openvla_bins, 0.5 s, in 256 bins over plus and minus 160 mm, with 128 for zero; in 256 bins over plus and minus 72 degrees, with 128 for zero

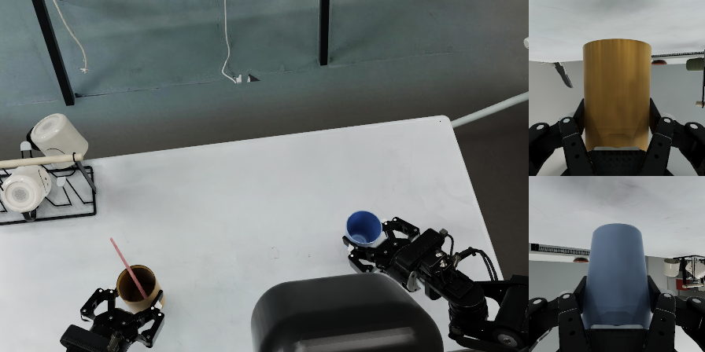R 184 106 1218, -58 -43 69, -77 57 -30, 65. L -225 207 1152, 35 -63 69, -93 -33 18, 71. Camera 1231, 0 -46 -89

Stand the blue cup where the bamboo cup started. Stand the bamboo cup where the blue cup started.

133 145 154 128 129 128 134 97 151 154 127 124 121 149
